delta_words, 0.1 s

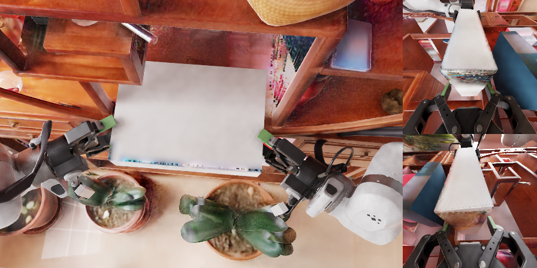R 121 849 226, -80 -1 60, 0 -100 -1, 91. L -183 852 255, 89 -1 46, 2 100 0, 90. Camera 1291, 0 96 27, 100 0 0

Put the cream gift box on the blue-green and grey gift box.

R left 4 down 4 away 3 tipnear 1 tipright 1 L right 6 down 1 cw 1 tipleft 1 open 1
